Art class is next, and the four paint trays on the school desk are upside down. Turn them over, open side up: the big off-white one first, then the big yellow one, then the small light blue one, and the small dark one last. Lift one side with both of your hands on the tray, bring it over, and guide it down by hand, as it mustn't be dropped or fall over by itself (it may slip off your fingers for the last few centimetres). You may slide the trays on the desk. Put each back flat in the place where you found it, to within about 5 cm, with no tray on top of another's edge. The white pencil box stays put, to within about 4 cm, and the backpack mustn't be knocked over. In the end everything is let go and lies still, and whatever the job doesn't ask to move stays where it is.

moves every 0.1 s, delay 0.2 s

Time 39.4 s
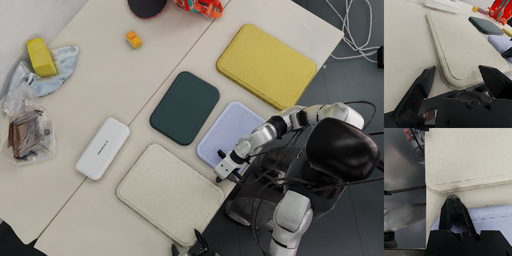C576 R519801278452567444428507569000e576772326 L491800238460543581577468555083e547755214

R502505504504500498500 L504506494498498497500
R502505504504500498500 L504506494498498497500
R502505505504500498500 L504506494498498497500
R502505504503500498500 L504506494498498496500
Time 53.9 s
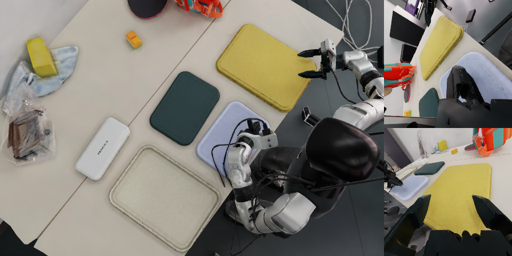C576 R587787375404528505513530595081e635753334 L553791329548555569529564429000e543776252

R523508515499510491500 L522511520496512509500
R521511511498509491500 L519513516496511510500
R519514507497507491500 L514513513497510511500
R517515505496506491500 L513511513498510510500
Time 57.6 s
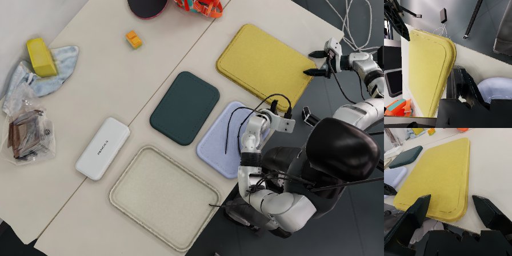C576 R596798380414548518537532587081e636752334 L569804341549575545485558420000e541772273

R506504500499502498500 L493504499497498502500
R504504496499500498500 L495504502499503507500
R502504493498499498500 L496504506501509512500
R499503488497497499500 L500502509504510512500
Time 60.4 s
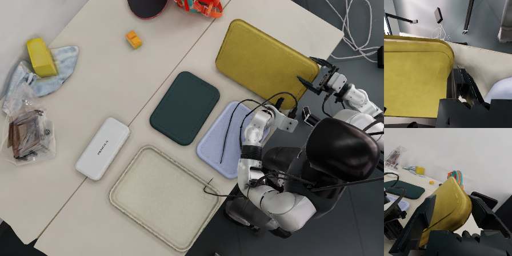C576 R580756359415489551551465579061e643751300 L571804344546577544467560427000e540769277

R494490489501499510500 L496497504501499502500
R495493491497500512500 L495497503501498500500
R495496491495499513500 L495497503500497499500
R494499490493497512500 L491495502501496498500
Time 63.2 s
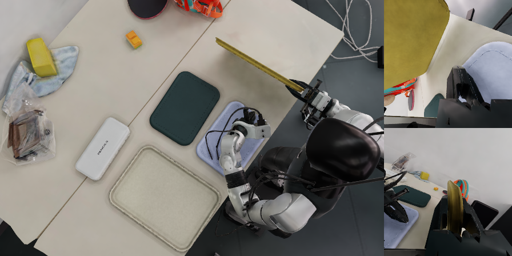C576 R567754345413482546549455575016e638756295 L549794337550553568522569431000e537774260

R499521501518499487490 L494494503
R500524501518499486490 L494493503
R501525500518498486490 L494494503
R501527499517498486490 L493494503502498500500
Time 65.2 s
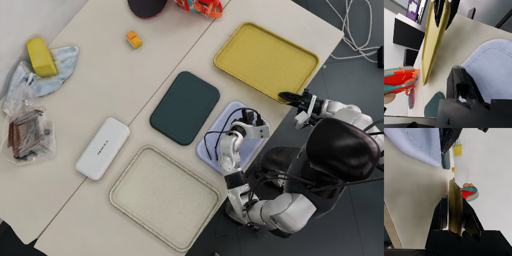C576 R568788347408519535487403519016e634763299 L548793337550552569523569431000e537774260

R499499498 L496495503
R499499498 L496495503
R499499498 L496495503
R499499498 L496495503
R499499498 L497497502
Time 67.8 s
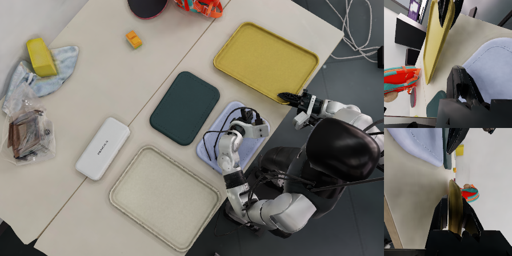C576 R568789347408521534485403518016e634763299 L547792338549552570523570432000e536774260

R502512503499500492514 L499498498503502501500
R504525505498501485512 L499496495507505502500
R503528506498498478522 L499493492511508499500
R502523504498496477514 L498493489511508497500
R501514502499493477513 L498491488511507491500
R501508500499493479506 L498489487510506487500
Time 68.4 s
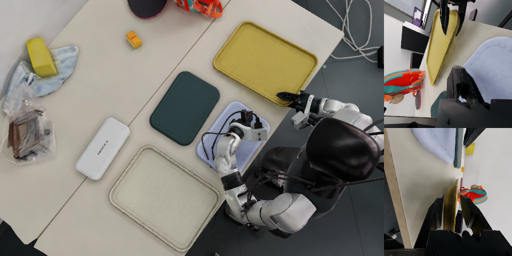C576 R569795348412536532469407519035e635764301 L547790336553546571519575437000e535773259

R506504498499493480500 L496488487508504482500
R510503496499493481500 L495488487506502479500
R517502494497496484500 L493490489503499477500
R523502494496499485500 L491492491500498477500
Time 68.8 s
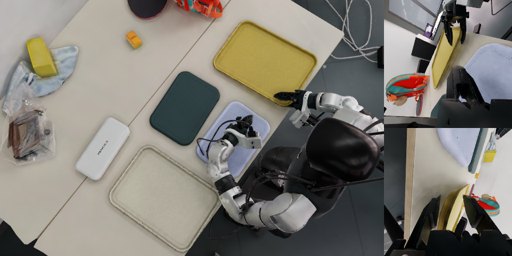C576 R570797347421557524445418514043e637762307 L547787332564529571527578444000e533772258

R528501493494502487500 L490495493496498478500
R529500494494504489500 L490498495493498478500
R529497494495505491500 L488500498490498479500
R528494495496505492500 L487502501488498480500
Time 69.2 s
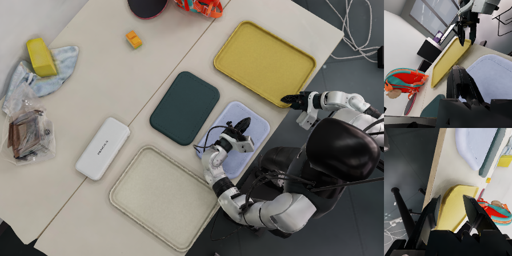C576 R578798344432571518431429517044e641757307 L544783330568512572548568444000e532772258

R524489496498504493500 L487503503486498482500
R520485497500502495500 L488504505484498483500
R506485491496498501500 L488506507482498484500
R495486486491495506500 L487507508480498486500
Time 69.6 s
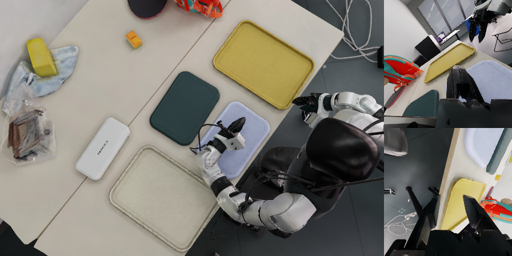C576 R586795341439577518427436524044e644750304 L540783330568506573562548438000e531771259

R485488483487493510510 L487509509479497488500
R483490483485492511510 L487511509478497489500
R479493484483492511516 L487512510478497492500
R476494485482493510511 L486513511477496494500
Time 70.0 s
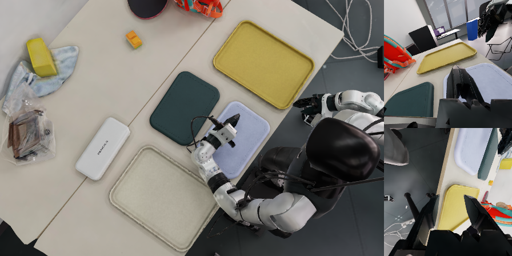C576 R584790336432573507430432524050e645746306 L536784333568511573570523432000e529769261

R474496485480494509515 L486515511476495497500
R474499485479495507511 L486516512476494499500
R473503484478496506516 L485519511476494503500
R473505483478497505511 L485520511477494506500
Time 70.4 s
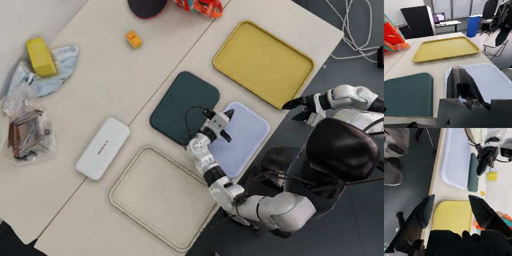C576 R575786331423563488437428529066e645748314 L532787337566522571573503431000e526765265

R474509481477499502506 L485521510478494509500
R475512481477499500500 L486521509479493510500
R485512487483500498500 L489517504485495508500
R489515489485501495500 L491517502486496508500
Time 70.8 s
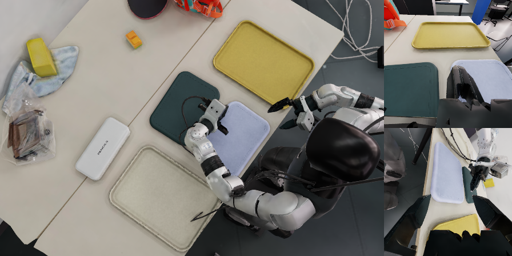C576 R564786326418549470442431543081e640755321 L528791341561543567577490437000e523760271

R490516490486502494500 L491517502487497509500
R488516490486502494500 L491517502487496510500
R494512494490501495500 L492513500492497507500
R498513497493501494500 L493512497493498506500
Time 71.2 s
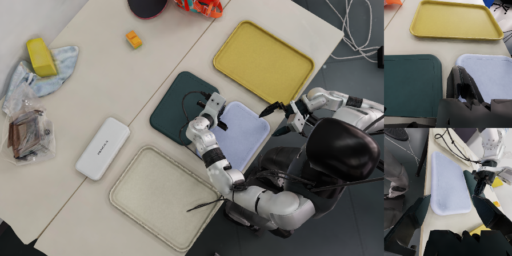C576 R557790321418543461442443558081e635761324 L526797343553560560581487442000e523757275

R500513500495501494500 L495511497493499506500
R500514500496502494500 L496512497492500506500
R500513501496502495500 L496511497493500506500
R500512501497501495500 L495511497493499506500
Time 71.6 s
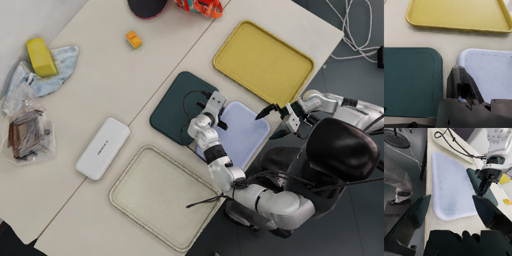C576 R556793320420544459441451564081e633764324 L525801343549567556582486445000e524756277

R500512501497501495500 L495511497494499506500
R500511500497501494500 L495510497494500506500
R500508500497501496500 L496508497495500505500
R501505500498500497500 L495506497496500504500
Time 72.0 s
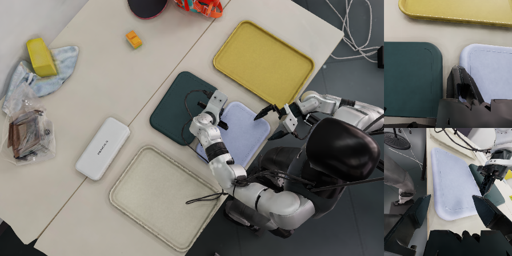C576 R556796320421545460441456567081e632765324 L525804342545572552583487446000e525756279

R501503500 L495504497497499503500
R501502500 L496504497498499502500
R501502500 L496504496498499502500
R501502500 L495504496
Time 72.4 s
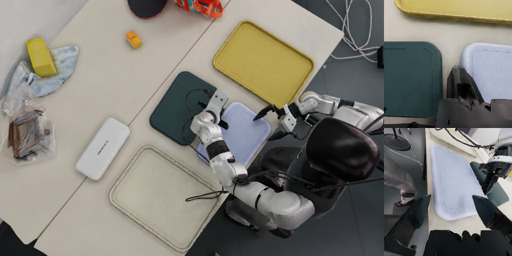C576 R555797320421546460440458569081e632765324 L525804342544574550583487446000e525755280

R501502500 L495504497
R501502500 L495504497
R501502500 L495504497
R501502500 L495504497
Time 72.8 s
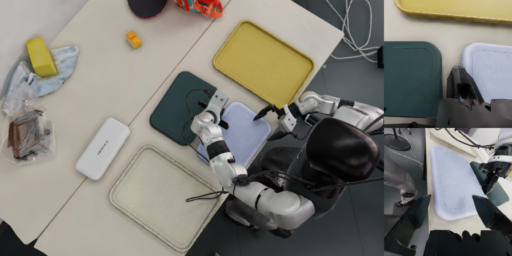C576 R555797320421546460440458569081e632765324 L525804342544574550583487446000e525755280

R501502500 L495504497498499502500
L495504497498499502500
L495504497
L495504497498499502500
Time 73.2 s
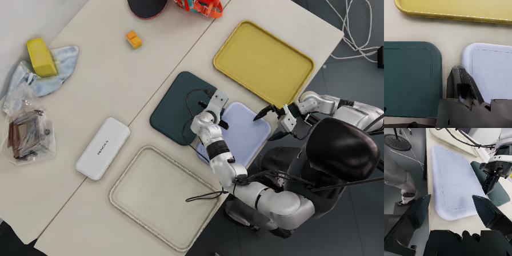C576 R556798320422547459440459568081e632765324 L525804342544574550583487446000e525755280

L495504497498499502500
L495504497
L496504497
L497504497
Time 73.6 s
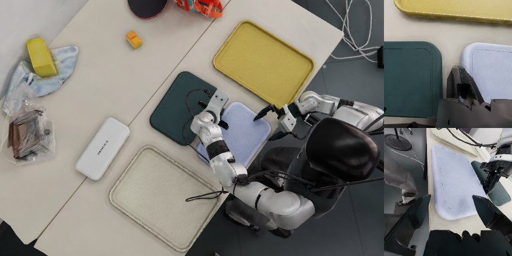C576 R556798320422547459439459568081e632765324 L525804342544574550583487445000e525755280

L497503497
R497501502500501499500 L501503494496500499500
R495502503499501498500 L506503492493501497500
R495504504500501497500 L507504491493499494500
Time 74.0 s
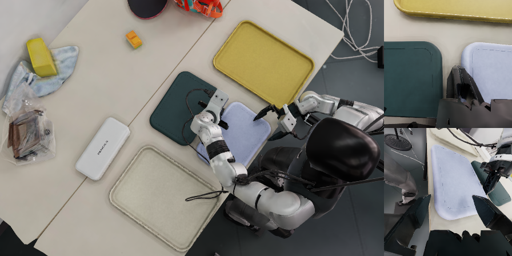C576 R556798320422547459439459568081e631765324 L525804342544575550583488445000e525755280

R498506504500501496500 L507504491494497493500
R496503507502503499500 L512504491494496489500
R494501511503504501500 L516504491494496486500
R492499514502506502500 L520505491494496484500
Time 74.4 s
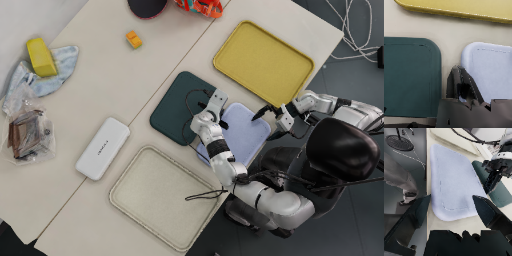C576 R554798320423548457438461568082e630766325 L524804341544576547584483448000e525755280

R490498517502507503500 L524506490494496483500
R490492516499507505500 L524504491495496484500
R490487515496506507500 L525503492495497485500
R492482513491505507500 L527503490494499485500
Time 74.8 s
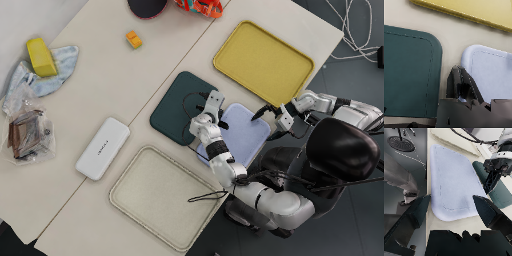C576 R554798320424548456437462567083e630766325 L524804340545574550587476457000e525755280

R493477511488504508500 L529504489493500485500
R494471508485503509500 L530504487492502486500
R496469507483502509500 L531505486491503486500
R496468507481502508500 L531506484490505487500
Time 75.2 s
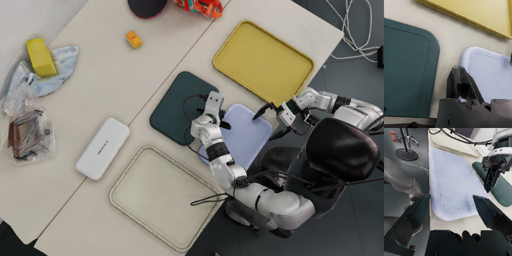C576 R556797320425544451436470571083e630766326 L526804340547572551587470462000e525756278

R496468507480501506500 L531508483489506489500
R494468507480501505500 L530509482489508491500
R494469508481501504500 L529511482488509493500
R492471509481501502500 L528511481488511493500
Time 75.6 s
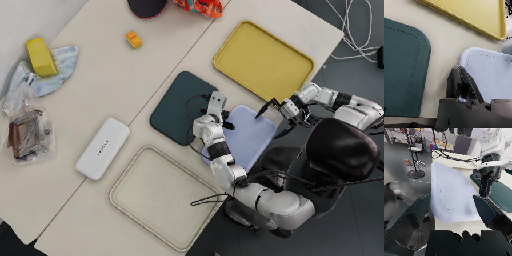C576 R557786319425525439434486574083e630765328 L530802338552572546585462462000e525756279

R491472510482501501500 L527511481488511494500
R489475511482502499500 L525509480488511494500
R489477511482502498500 L525507481488512494500
R489480510481502496486 L523504482489512494500
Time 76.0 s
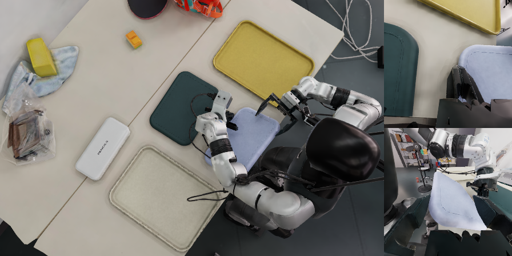C576 R556778319427510432432500573083e628765331 L533802336556574537581460458000e525755280

R490483508481501495486 L522502484490512495500
R491486508483500494481 L520502486490514498500
R491489507485499494487 L519502488490515501500
R490492508489500496484 L517502491491515503500
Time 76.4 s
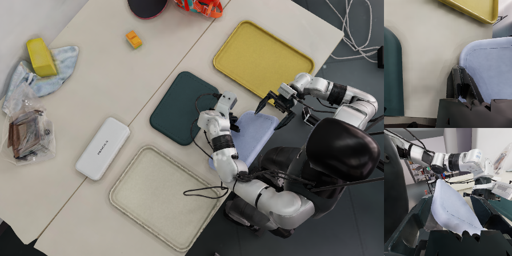C576 R554769320430495429429519568073e626765334 L536803332558578523577456453000e526753282

R490493508492500497489 L514501492492514504500
R492497507498500500492 L509500496495513506500
R495500505501499502500 L506500498497511507500
R495502505505499505500 L504499499499508505500e501491506
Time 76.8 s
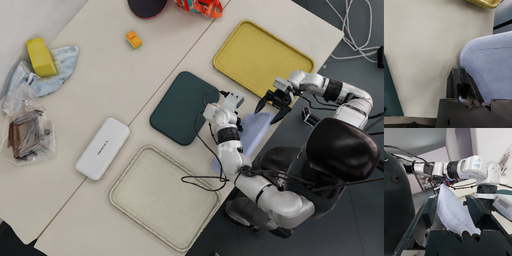C576 R551763321433484427427530561054e622765337 L538804329554584507574457447000e528751287

R494504506508500507500 L503499500499506503500e500491505
R493507507511502508495 L499495503502502500500
R493508507512503509495 L492492507505498500500
R493506507513503511495 L484486511509495500500
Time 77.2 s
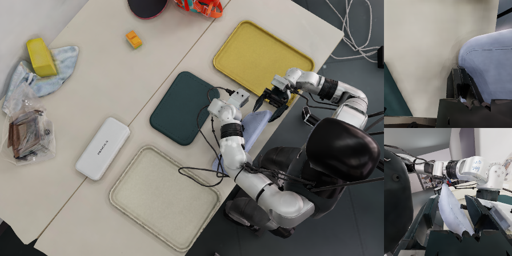C576 R549763323436482425423523560050e619767338 L539803329547588500571462441000e528748289

R493506507513503512500 L482481515512493500500
R494507506513504511492 L480478516514491498500
R494507506513503511493 L482477517515490497500
R495505505512502510490 L482476516516489496500
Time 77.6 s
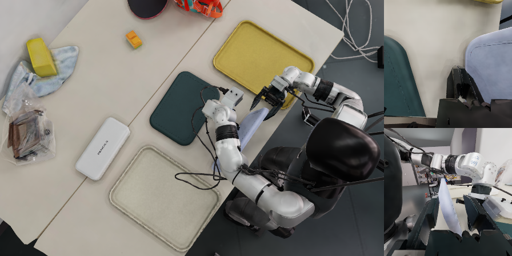C576 R547765324435484425424508564045e616768337 L534801331545589508575467443000e526746287

R496503504511501510493 L483476515516488495500
R498502503509500508489e496497506 L482476514516488494500
R498500502507499506492e497495508 L483475514517489493500
R500500499504497502470 L483474512517489493500
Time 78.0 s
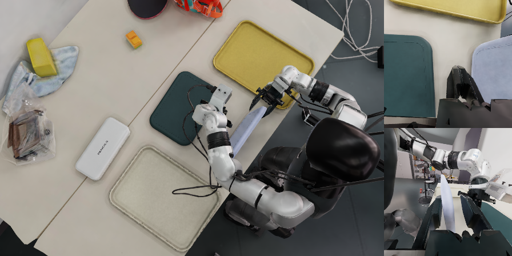C576 R546767325436486425425490566032e613770337 L525794336545584530583474450000e521746282

R501498498501496500473 L483473511517489493500
R498495502498497496485 L484473510516490494500
R494493505495498494485 L484473509515490494500
R490491508491500490485 L485474508514491495500
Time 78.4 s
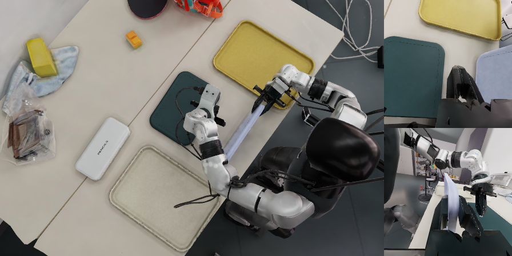C576 R546768325439488422423486563015e612769339 L519787339544575550588476458000e518747277

R488490509489501488490e497488514 L486476507514492496500
R488494510488502485490e498487514 L488478505512494497500
R488497508487502484490 L489479505511495497500
R488501508486503483490 L492482504508497498500
